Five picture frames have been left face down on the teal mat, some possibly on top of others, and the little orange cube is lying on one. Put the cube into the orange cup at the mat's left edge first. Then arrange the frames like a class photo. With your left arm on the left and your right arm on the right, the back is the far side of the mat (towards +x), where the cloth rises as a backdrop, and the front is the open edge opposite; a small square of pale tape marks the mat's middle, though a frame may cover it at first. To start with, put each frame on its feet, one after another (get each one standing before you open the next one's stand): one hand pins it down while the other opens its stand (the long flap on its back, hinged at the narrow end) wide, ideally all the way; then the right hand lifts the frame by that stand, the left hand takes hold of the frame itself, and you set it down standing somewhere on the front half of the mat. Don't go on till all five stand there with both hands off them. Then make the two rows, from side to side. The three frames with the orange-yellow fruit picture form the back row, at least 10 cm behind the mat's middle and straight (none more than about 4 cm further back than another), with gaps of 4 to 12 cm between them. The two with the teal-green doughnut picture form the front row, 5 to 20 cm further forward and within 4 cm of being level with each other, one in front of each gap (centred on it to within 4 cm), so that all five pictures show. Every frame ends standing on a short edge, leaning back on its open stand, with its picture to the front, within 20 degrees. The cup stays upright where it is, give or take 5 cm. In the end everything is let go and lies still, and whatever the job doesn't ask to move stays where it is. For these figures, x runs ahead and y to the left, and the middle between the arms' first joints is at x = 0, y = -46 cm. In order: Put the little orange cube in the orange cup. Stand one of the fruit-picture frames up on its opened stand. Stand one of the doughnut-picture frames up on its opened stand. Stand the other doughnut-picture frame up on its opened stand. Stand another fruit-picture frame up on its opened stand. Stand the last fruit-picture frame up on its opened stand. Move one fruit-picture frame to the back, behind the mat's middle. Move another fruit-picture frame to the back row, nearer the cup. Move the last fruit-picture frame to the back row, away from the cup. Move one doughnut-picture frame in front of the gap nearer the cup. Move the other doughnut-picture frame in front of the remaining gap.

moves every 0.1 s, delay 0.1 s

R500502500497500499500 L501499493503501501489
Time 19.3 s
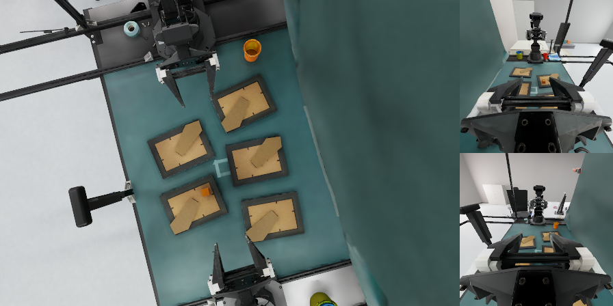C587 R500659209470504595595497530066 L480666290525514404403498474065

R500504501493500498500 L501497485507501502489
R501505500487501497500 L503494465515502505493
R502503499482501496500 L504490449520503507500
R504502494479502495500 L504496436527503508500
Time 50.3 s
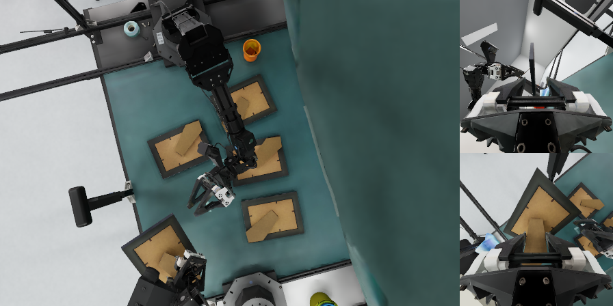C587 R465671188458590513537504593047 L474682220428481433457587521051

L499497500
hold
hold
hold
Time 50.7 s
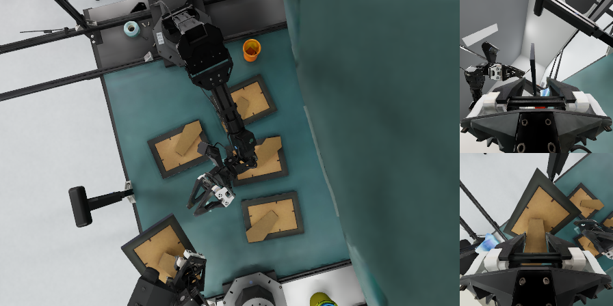C587 R465670188458590513537504593047 L474682221428481433457588521051

L496496497
L492492493500500502500
L481486485500500503500
L471482478500501503500
L465483475
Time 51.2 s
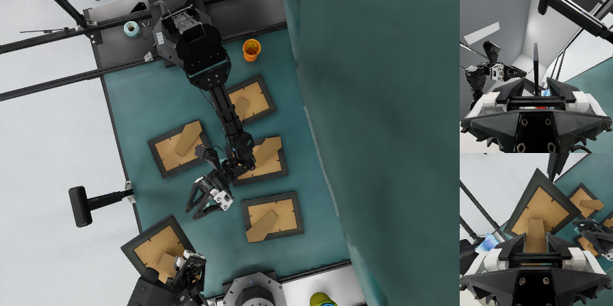C587 R465670187458590513537504593047 L472678217430479432454586521051

L466486475
L478493482
L487500488
L495505494
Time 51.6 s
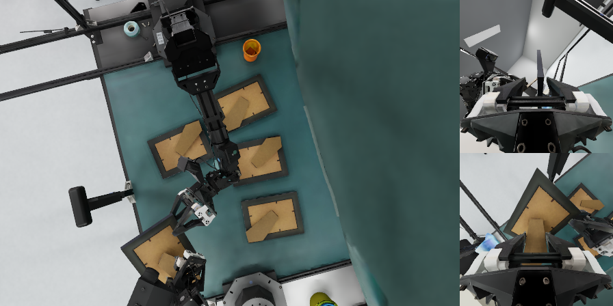C587 R465670187458590513537504593047 L462672210429478434454587520051

L499508496
L499510498
L499510498
L499510498502500501460
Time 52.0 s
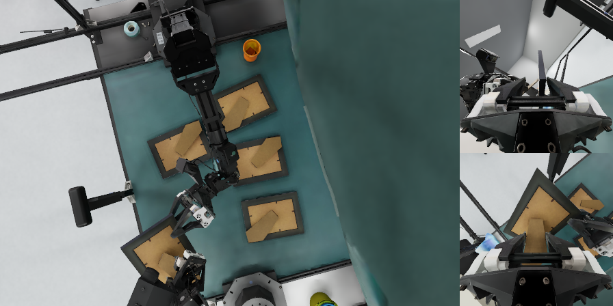C587 R465670187458590513537504593047 L462671209429478433454587520051

L499508498501500501460
L498506499501500501462
L501501500500500501481
L504497500499499501488
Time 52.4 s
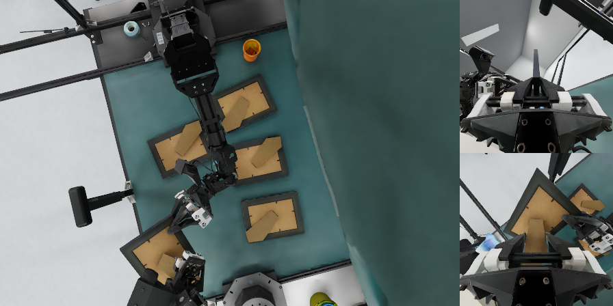C587 R465670187458590513536504593047 L460674209428478434454586522013

L504498500499499500488
L504499500499499501488
L504498500
L503498500
L504498500
L504498500
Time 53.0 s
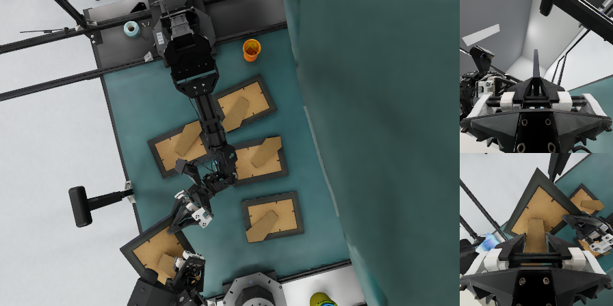C587 R465670187458590513537504593047 L460674209428478434453586522013

L503499500
L502499500
L503499500
L502499500
L502499500
L502500500
L502499500
L502499500
L502499500
L502499500
L502499500
L502499500
hold
R500500500500500500520
R501499500500500500520
R502496500500500500517
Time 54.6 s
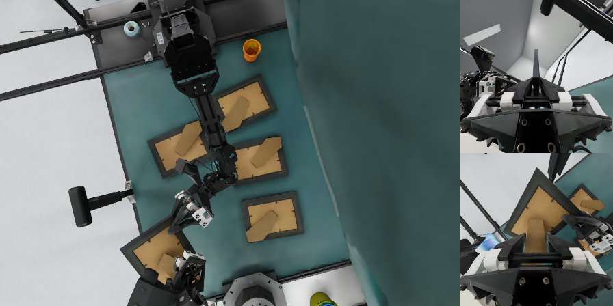C587 R465670188458590513537504593055 L462674209430477433452585520013

R502492497 L491501501501503498490
R508478494 L482501501501504498490
R515465492500499501500 L481501501500504499490
R525459492500506500500 L488496498499501501490
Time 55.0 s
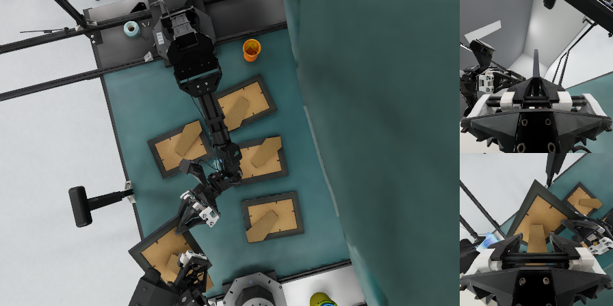C587 R467667188459590513538504592065 L464674209431478431452586520013

R531462493499512499500 L496493495499498503490
R534471494499517498500 L505487486499492508490
R535479495499520497500 L510482478499486512490
R536487498499521497500 L513477470501480518490
